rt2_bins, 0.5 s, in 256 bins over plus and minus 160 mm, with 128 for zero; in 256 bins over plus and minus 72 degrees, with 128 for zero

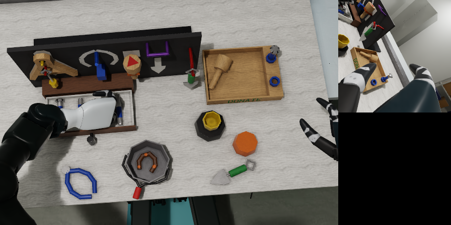R 443 -318 259, 76 63 -14, 48 -40 78, 58, tips -5 53 202, 1 123 199, -12 80 139, -35 88 135, -57 99 133. L 551 192 42, 55 6 -84, -9 -99 -13, 15, tips -15 90 186, -7 159 172, 5 111 123, 28 117 119, 51 127 115. Camera 150 28 1231, 30 -2 -95, -6 -100 0

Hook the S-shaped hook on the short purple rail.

0 137 168 116 103 115 133 89 128 128 128 128 128 128 128 128 128 128 128 128 128 128 128 127 127 147 128 128 128 255 128 128 128 128 128 128 128 128 128 128 128 128 128 128 128
